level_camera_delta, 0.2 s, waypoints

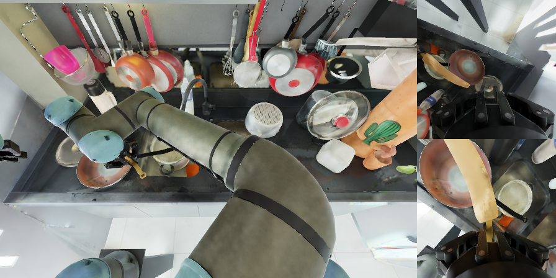R -287 599 282, 17 99 3, 72 -15 68, 16. L -614 491 249, 2 95 32, -93 14 -35, 26. Camera 758, 1 83 55, 100 -2 0

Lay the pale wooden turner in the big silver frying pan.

R492513472498506493484 L499500500500500500501
